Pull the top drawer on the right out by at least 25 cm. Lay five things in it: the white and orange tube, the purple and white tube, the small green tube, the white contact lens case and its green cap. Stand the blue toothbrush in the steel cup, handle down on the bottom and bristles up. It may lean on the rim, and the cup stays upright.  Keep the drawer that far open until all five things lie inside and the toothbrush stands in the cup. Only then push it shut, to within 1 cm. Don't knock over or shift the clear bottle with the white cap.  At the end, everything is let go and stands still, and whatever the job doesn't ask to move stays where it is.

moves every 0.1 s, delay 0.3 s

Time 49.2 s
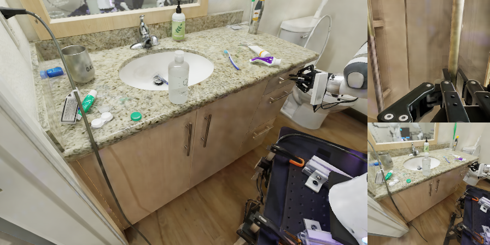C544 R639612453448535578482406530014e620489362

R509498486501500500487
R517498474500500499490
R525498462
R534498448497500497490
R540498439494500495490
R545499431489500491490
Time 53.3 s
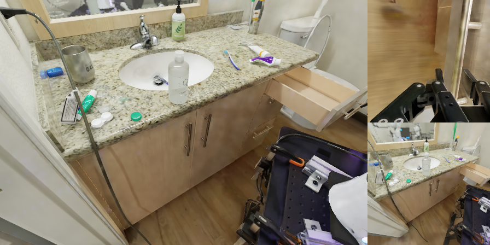C544 R684606385474591531445460573034e614465348

R424465555497479496505
R425476555496478495509
R430481555496477494505
R434484557496477493508
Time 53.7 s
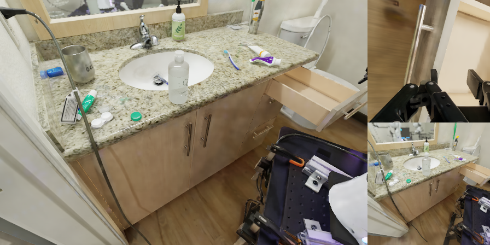C544 R671587397474594522430466563047e605453336

R436485559496477493500
R438487560496477492506
R439491561496477491500
R440495561496477491500
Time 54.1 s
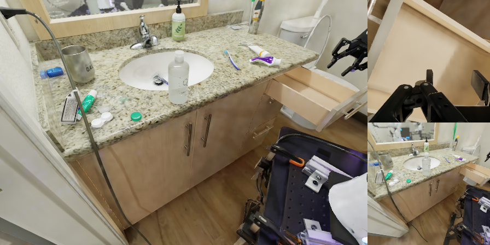C544 R649581413477597512415474546057e597451333

R439498561495477491500
R439500561494477491500
R440501561494477490500
R441503561495477490500
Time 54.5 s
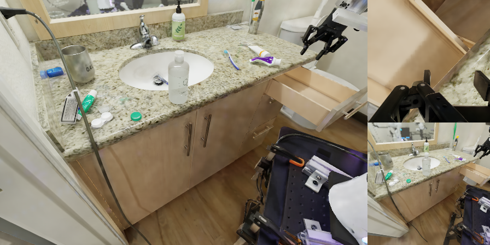C544 R630576432485599507404483524062e589455335

R442504561495478490500
R450507554495482492500
R458509547495486494500
R477510531495491497500
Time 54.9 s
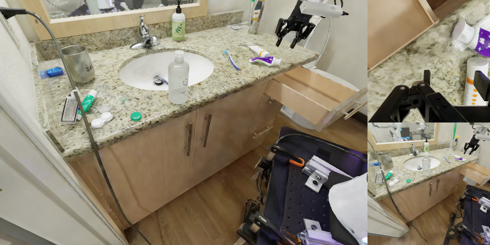C544 R609574453495600504400495499062e581464343

R491508517495495499500
R500506506495498501500
R501503501496499502500
R498501499496499502500
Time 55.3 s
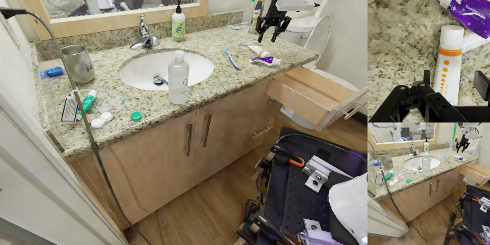C544 R598576464501600503401501488062e577473348

R495501497496499502500
R495502497496499502500
R497503498
R500503499
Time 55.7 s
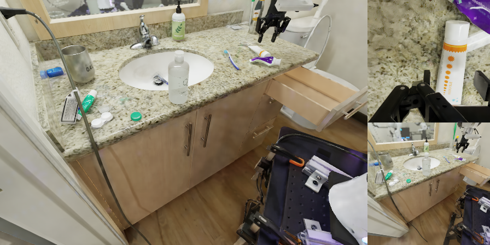C544 R599576465501600502401502487062e578475350

R501502500
hold
hold
hold
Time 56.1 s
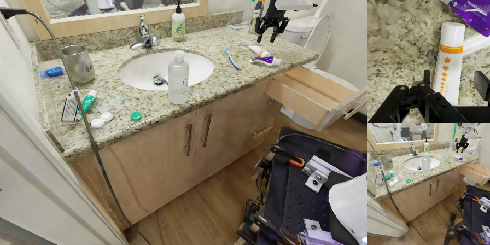C544 R598577465500600499401500487062e579476351

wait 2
R498511495
R497522492500501500500
R498529492
R500532495
R501527499503502500500
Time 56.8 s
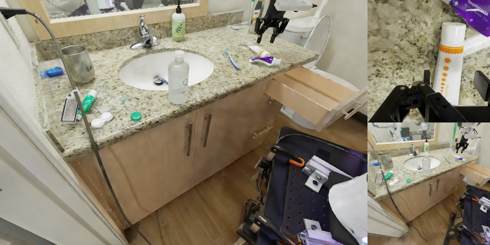C544 R598578464500600498401500487062e579476351

R501521501503502500500
R501514502504502501500
R500509503504502501500
R499506503504502502500
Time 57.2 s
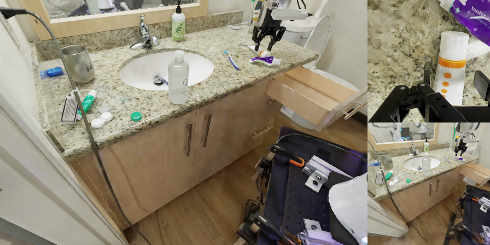C544 R598586462501600496401501486062e578479352

R499504503504502502500
R499503503504502502460
R499502503504502502460
R499502502504502502460
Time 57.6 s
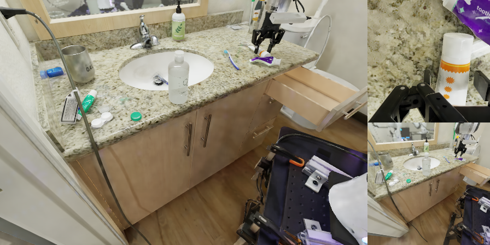C544 R598588462502600496401501486062e578480353

R499502502503502502460
R499502501503501502460
R499502499502501501460
R499502498501500501460
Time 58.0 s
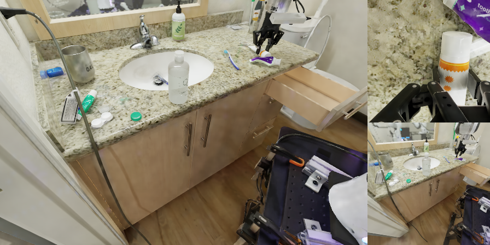C544 R598588463501600498401501487040e578480353

R498502497
R498502497
R498502497
R498502497
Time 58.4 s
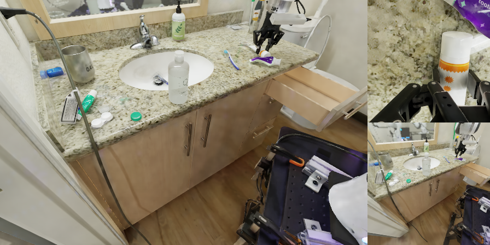C544 R598588464500600500401500489040e578479353

R498502497
R498502497
R499502497
R499501497
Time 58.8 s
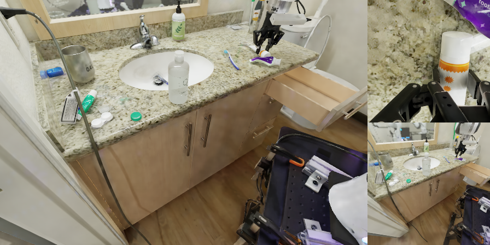C544 R598588464500600500401500488040e578479352

R499501497
R499501497
R505486494
R511470490499499500490
R527456476499496500490
R542443464500494499490
R555445449500492499490
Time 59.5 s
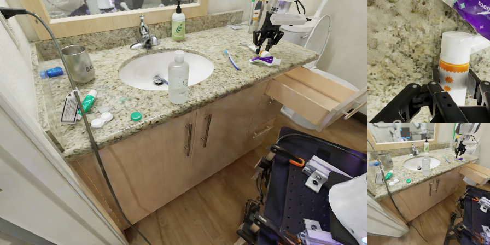C544 R598588463500600500401500488040e578478352

R560453438500491500490
R562469432501490501490
R561481430501490501490
R561489430502489500490
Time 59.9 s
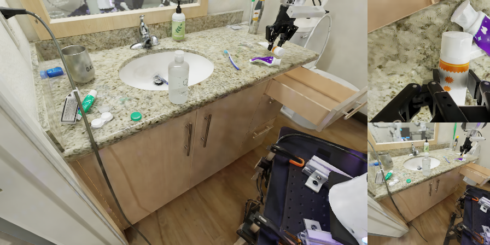C544 R609579453501600499402501482040e581468346

R560493432502489500490
R560497436503489500490
R560501440503489501490
R560514450504489501490
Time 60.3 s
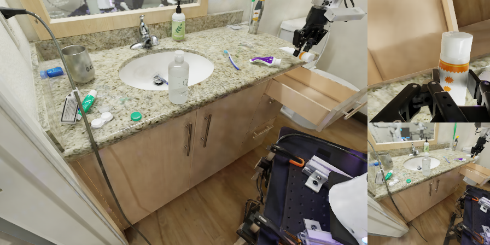C544 R628577432500600497404500472040e589456336

R560525459504489500490
R547541488504489500490
R534553515504489500490
R520558539503491498490
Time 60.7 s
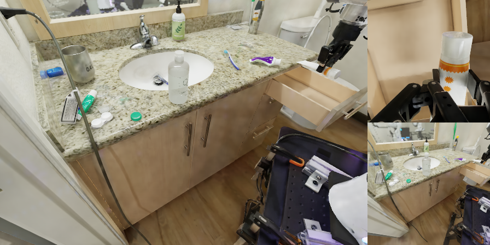C544 R644584412500600497408498460040e597450330

R513561553502493497490
R507557560501495496490
R504552562501496497490
R504543560502497497490
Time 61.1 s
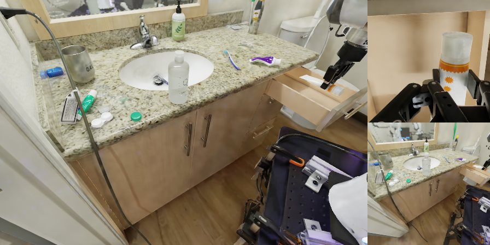C544 R650601409497600499413497450040e601457339

R505536557503498498490
R507526550503499498490
R509518544503500499490
R511511537503501499490
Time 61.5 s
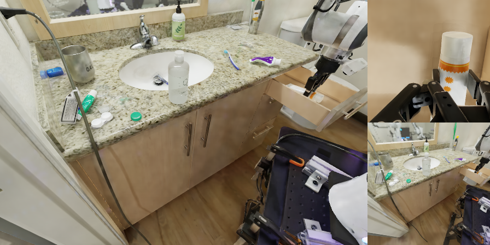C544 R646616419499600497416497446040e599468351

R511506533503502499490
R512501528503502499490
R512498525503503500490
R512496522503503500490
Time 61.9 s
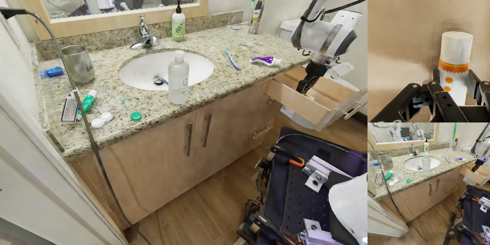C544 R644623426500600497417498444040e599476356

R512495521503503500490
R511495520503503500490
R511495520503503500490
R509496518502502500490
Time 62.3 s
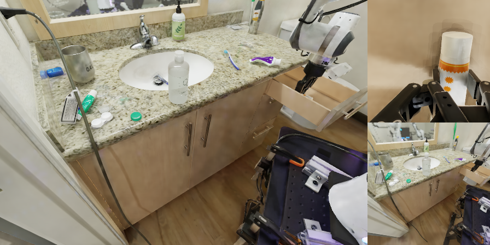C544 R644624427500600498417498444040e599478357

R506497513
R502499508
R499500503
R497500499
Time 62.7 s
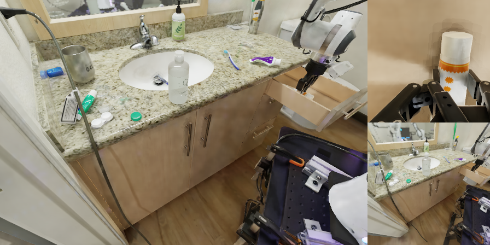C544 R647623431500600500417500445040e600478358

R498500498
R499499497
R500499498
R500498498
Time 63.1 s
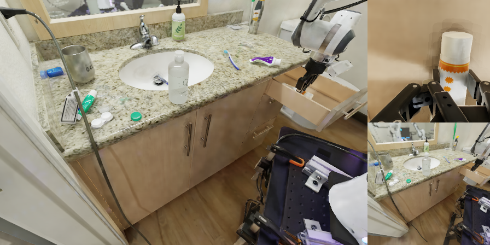C544 R647623432500600501416500446040e600479358

R500498498
R501498498
R501498498
R500498498
R501498498500500499514
R501498498500500499514
R500498498500500499514
R500498499500500499507
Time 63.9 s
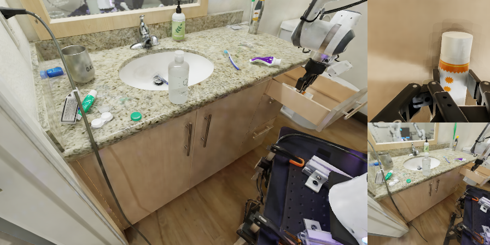C544 R647623432499600500416500446040e600479358

R500480499
R499463498500499500500
R492439496500495500500
R484422491500492501500
